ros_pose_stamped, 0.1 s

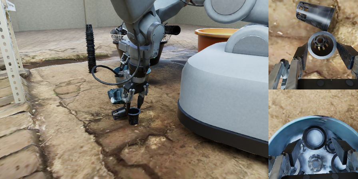R 436 -43 83, 42 -1 -91, -1 -100 1, 61. L 172 276 54, 17 -5 -98, -26 -96 0, 54. Camera -176 809 402, 50 -78 -39, -84 -54 0
right_pose: {position: {x: 0.4360, y: -0.0426, z: 0.0829}, orientation: {x: 0.977, y: -0.002, z: 0.215, w: 0.004}}
right_gripper: {position: 0.0614}
left_pose: {position: {x: 0.1721, y: 0.2758, z: 0.0540}, orientation: {x: 0.987, y: -0.132, z: 0.087, w: 0.012}}
left_gripper: {position: 0.0542}

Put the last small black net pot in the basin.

right_pose: {position: {x: 0.4054, y: -0.0717, z: 0.1086}, orientation: {x: 0.979, y: -0.002, z: 0.203, w: 0.002}}
right_gripper: {position: 0.0603}
left_pose: {position: {x: 0.1727, y: 0.2760, z: 0.0848}, orientation: {x: 0.987, y: -0.132, z: 0.087, w: 0.011}}
left_gripper: {position: 0.0464}
